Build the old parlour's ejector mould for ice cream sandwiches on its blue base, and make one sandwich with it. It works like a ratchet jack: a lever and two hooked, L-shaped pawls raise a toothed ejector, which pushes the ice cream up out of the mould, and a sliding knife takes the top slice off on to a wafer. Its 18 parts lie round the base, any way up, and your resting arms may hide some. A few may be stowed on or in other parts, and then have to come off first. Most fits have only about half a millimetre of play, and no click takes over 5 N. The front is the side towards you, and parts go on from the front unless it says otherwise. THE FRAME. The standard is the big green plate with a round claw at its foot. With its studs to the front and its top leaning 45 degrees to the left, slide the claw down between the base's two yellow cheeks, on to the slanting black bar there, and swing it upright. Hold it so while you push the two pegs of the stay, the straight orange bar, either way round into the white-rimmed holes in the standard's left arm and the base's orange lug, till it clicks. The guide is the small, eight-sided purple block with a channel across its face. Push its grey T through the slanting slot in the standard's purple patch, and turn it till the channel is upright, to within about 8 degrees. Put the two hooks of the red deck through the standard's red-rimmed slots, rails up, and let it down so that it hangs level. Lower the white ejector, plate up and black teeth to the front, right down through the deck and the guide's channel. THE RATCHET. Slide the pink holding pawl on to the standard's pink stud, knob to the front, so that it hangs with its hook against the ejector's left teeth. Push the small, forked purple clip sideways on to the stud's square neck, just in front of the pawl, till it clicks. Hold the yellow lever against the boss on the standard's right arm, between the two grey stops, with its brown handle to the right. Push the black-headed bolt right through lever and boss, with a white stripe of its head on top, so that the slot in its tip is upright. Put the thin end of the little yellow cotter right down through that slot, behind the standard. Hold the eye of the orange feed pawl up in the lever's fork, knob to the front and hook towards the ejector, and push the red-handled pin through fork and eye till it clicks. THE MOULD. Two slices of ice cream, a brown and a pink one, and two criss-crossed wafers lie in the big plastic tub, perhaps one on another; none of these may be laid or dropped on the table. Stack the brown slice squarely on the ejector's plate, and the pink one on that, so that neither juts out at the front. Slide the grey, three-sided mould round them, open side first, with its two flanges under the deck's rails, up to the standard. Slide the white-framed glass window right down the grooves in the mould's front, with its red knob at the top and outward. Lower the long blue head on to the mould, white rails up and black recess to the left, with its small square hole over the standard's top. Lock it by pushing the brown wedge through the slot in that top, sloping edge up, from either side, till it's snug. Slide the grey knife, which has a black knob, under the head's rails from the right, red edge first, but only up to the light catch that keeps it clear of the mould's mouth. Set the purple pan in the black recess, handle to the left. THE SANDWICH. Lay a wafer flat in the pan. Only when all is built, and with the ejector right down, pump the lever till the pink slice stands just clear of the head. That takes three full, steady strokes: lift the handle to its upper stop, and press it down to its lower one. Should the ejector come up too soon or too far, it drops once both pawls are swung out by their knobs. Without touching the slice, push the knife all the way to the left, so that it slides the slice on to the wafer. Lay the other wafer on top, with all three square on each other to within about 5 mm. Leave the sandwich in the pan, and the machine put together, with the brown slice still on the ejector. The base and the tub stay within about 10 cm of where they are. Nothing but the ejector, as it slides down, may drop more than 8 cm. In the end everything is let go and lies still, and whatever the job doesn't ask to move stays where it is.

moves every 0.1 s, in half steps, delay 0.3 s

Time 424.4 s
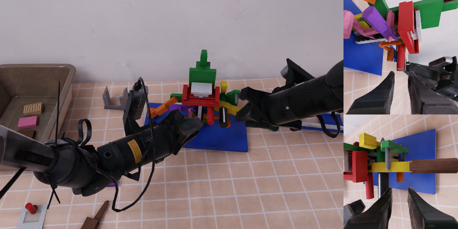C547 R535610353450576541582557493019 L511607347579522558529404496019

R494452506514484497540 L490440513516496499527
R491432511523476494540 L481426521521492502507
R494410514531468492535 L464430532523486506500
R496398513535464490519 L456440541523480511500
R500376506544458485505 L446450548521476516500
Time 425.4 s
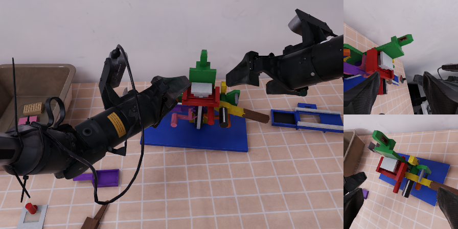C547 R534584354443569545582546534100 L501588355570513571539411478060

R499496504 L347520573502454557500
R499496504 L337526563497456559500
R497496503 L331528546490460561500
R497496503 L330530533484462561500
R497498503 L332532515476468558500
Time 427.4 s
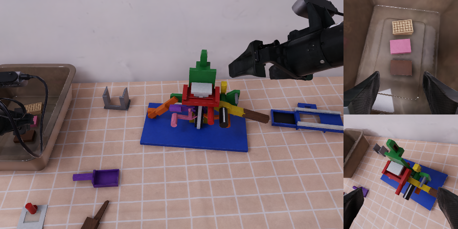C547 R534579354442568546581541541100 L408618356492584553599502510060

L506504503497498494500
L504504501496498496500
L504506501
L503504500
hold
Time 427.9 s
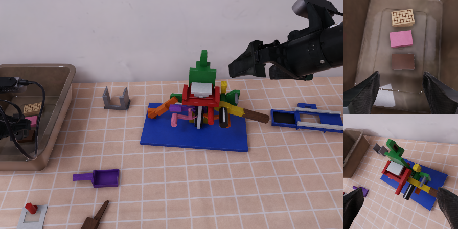C547 R534579354442568546581541541100 L408620355495586550600501508060

hold
hold
hold
L501514507
L501528516
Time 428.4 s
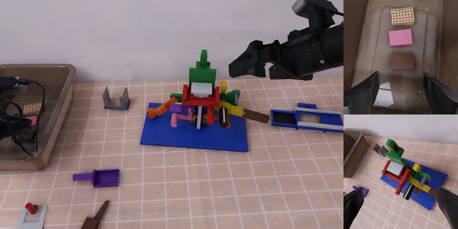C547 R534579354442568546581541541100 L408620355495587549600500509060

L498536521
L497530525
L497522525
L497516523506498500500
L500508517
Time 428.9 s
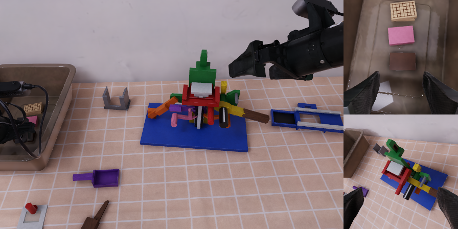C547 R534579354442568546581541541100 L408625356496588547600500509060

L500508514
L498508516
L498510516
L498510516
L499506513
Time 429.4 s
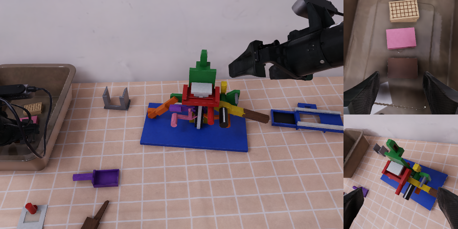C547 R534579354442568546581541541100 L408629358496588548599499510060

L497502511
L497498508
L499496507
L499496507
L499496507
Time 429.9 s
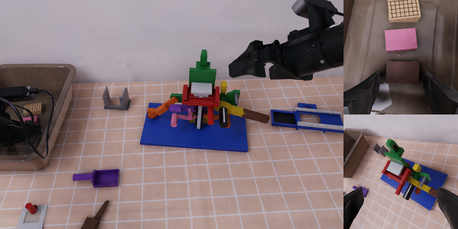C547 R534579354442568546581541541100 L407632360496588548599499510060

L500496506
L500498503501500501480
L501500501501500501480
L500500500501500501490
hold
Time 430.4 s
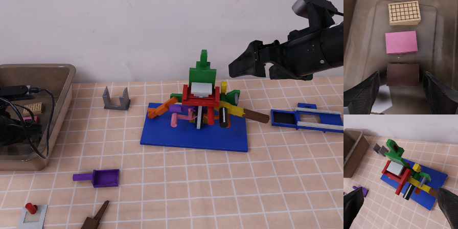C547 R534579354442568546581541541100 L407631360496587549599499510055

hold
hold
L500502497499500499507
hold
hold
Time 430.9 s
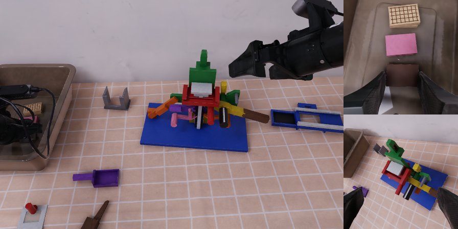C547 R534579354442568546581541541100 L407631361495586550599500510044

hold
hold
hold
hold
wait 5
R517518506504504490500 L500490500
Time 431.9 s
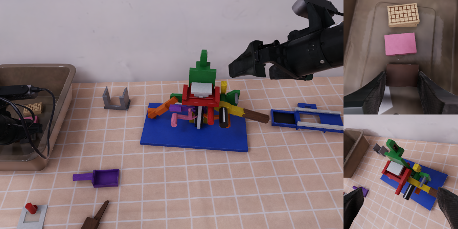C547 R534579354442568546581541541100 L407631361496587550600500510044

R534534512509508480500 L500478500
R569564519521512459500 L501448504501500501500
R596584523531514441500 L501418510506500503500
R606576519544508431500 L506396523513502504500
R600554516551502427500 L510388533516504504500
R578526508557488430500 L531394543517506503500
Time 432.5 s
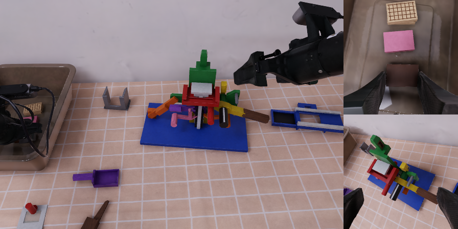C547 R540587357454571553588528539100 L408629360496588548600499510044

R554508500561480434500 L548402548518508502500
R521492487561468442500 L568412548514510500500
R496484476563460447500 L580418547513512499500
R459476456560448458500 L592420544510512499500
R437472439560442464500 L597422542510512499500
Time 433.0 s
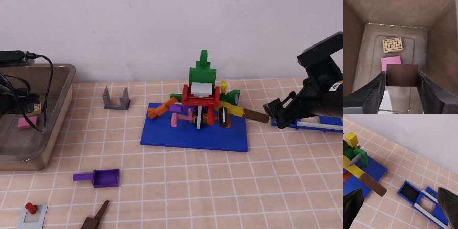C547 R558599358485563576586471542100 L414610367497583556600499506044

R414472413555436476500 L612426536509512497500
R400470393554430483500 L624430532506514497500
R427476420535450493500 L638438523501512496500
R458480454520472497500 L646446516499512496500
R486484483510492501500 L647452504497508497500
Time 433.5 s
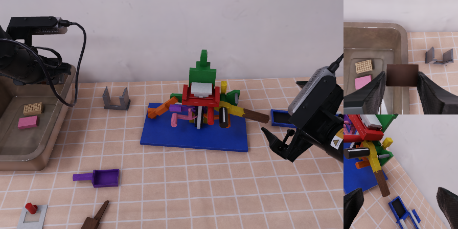C547 R549597348467537587555433549100 L434597375505580560600498495044

R499490493 L647454498499508499500
R500494494 L646458488
R503494494 L644460481500502500500
R503496497 L637468471499498501500
R503496497 L632474465
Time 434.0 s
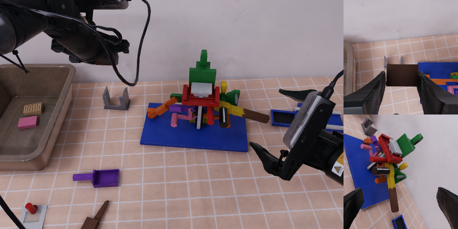C547 R541595340453527584544425549100 L466587377512581557599495486044

L611478464
L595480465500494500500
L577480469501494499500
L562480475504492499500
L552486476504492499500
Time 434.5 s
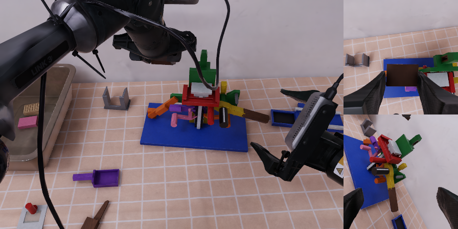C547 R542594340453527584545425549100 L496583370512583555599496484044

L548490478503492500500
L538508482500494503500
L530522487499494504500
L517538497499494507500
L510546507497496508500
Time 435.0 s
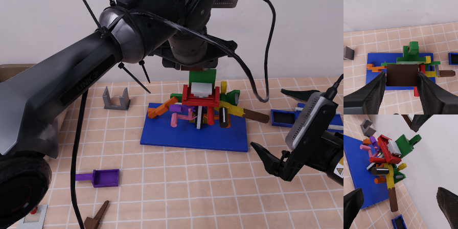C547 R542594340453527584545425549100 L509583363511583555599496487044

L503546520500496506500
L501544527
L500522523
L497504520504498499500
L494492517506498497500
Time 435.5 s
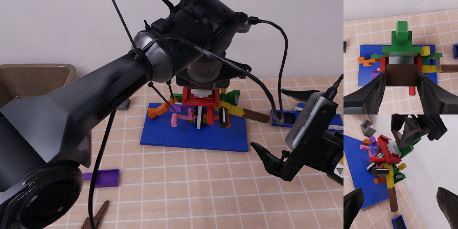C547 R542594340453527584545425549100 L513593362506586550599500488044

L494488517507498499500
L496486516506498497500
L497486514506498497500
L497486511506498497500
L499490510
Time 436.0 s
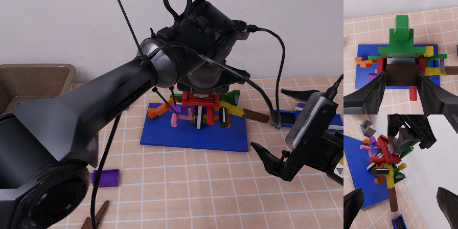C547 R542594340453527584545425549100 L514597363505586550599501489044

L500492506
L500494503
L500496500
hold
hold
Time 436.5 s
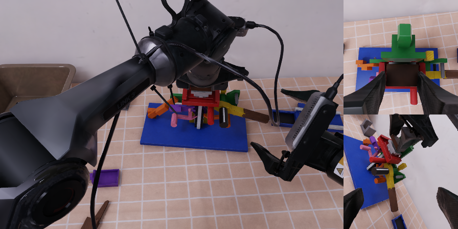C547 R542594340453527584545425549100 L513596364505585552599500489044

L501500499496500501500
L501500499493500501500
L500508500494500503500
L499520499493500504500
L500526500494500503500
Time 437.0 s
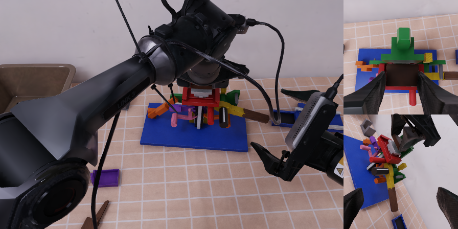C547 R542594340453527584545425549100 L514594365506585553599499490044

L500528503494500503500
L499522501
L500516500
L499512499
L500510497
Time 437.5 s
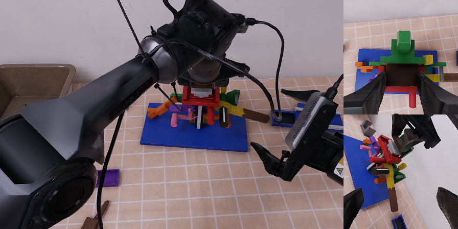C547 R542594340453527584545425549100 L514596366505585552600500491044

L500510497
L500510497
L500510497
L499508499
L499504499
hold
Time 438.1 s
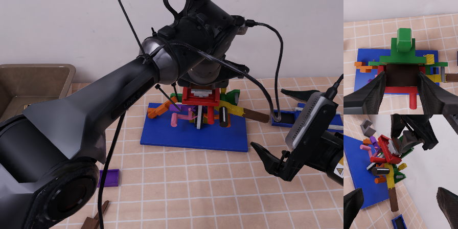C547 R542594340453527584545425549100 L514597366505586551600500491044

hold
hold
L501498499500500500514
L500500497500500500506
hold
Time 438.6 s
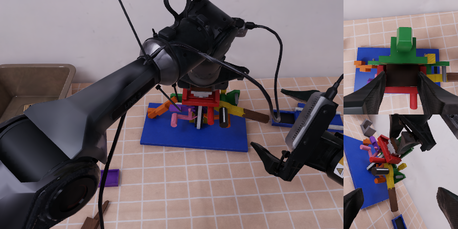C547 R542594340453527584545425549100 L514597366505586550600500491044

hold
L500494494
L500488489
L496462482501500499500
L493438473
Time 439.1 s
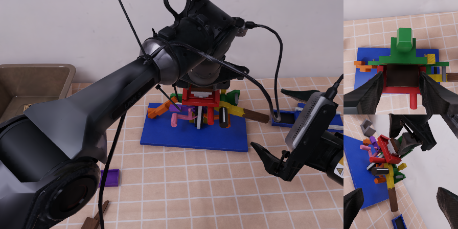C547 R542594340453527584545425549100 L514597366505586550600500491050

L485422484506504494500
L479418498510506490500
L472428520513506487500
L462442538513506487500
L456458546514506489511
L456466546513506490511
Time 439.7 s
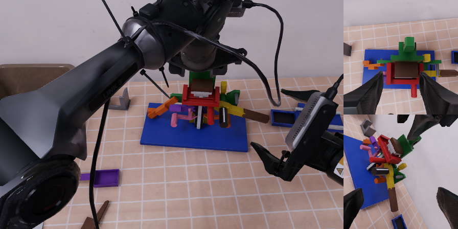C547 R542594340453527584545425549100 L510585364508585553599497490050

L453464546516506490505
L450460546517506489500
L435458551521504490500
L422456555523502489500
L402472555521500493500
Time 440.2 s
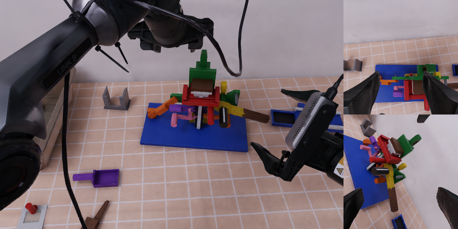C547 R542594340453527584545425549100 L500577374514579559599492487060

L388488554520498494500
L375518547516496499500
L368538540511494500500
L361548527508490503500
L358550519508488503500
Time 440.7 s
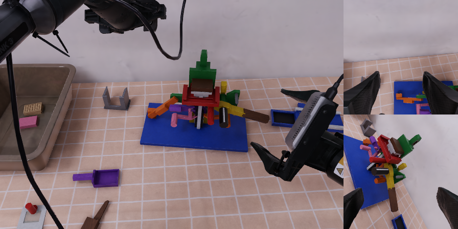C547 R542594340453527584545425549100 L479574385517571568599489487060

L357546506510484504500
L356544499511482503500
L363548486510482504500
L369552478506482506500
L387560468500482506500
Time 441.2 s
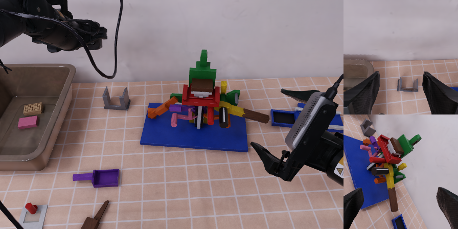C547 R542594340453527584545425549100 L448586389509570571600492495060

L404566463497484506500
L428566459494486503500
L441566457494488503500
L451560456493490501500
L455556457491490503500
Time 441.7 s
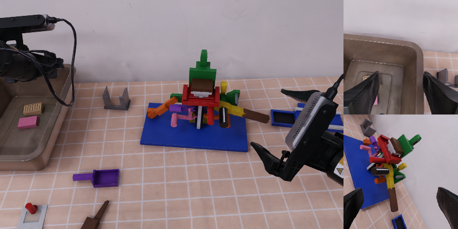C547 R542594340453527584545425549100 L423600382497572570600496508060

L458552457491490503500
L458552454493490501500
L461552452491490503500
L462552450491492503500
L476534467496494501500
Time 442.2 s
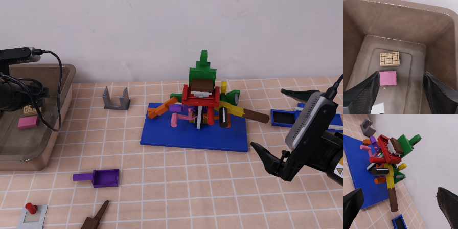C547 R542594340453527584545425549100 L413614372492577563599498515060

L487516484
L496504499
hold
hold
hold
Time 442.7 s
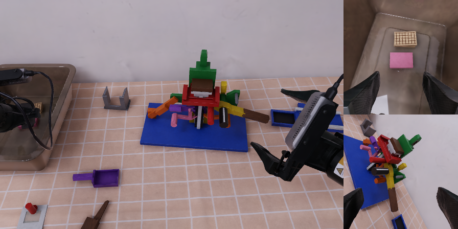C547 R542594340453527584545425549100 L407621365489580559598500519060

hold
hold
hold
hold
L500512508
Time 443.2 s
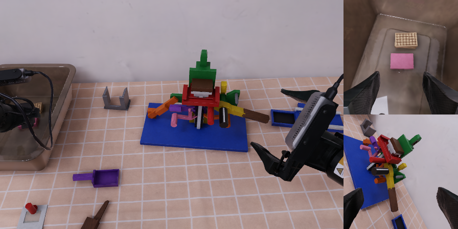C547 R542594340453527584545425549100 L407621365488579560598500519060

L498524518
L497530525
L496526530
L497518531503500500500
L498512527
L500504520
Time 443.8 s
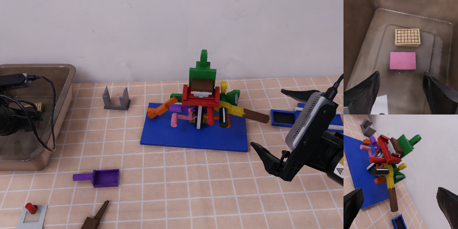C547 R542594340453527584545425549100 L406626366488580558598500520060

L501502518
L501502518
L501504521
L501506521
L501504518
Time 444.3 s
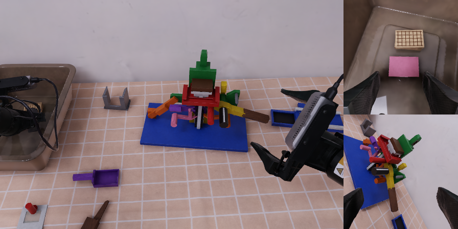C547 R542594340453527584545425549100 L406630369488580558598499520060

L501500516
L503496511
L504494510
L504492510
L503494509
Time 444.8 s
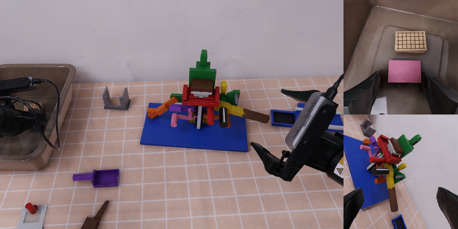C547 R542594340453527584545425549100 L405632371488580559598499521060

L503494509
L503494506503500500480
L501496504503500500480
L501498504501500501491
L501498501
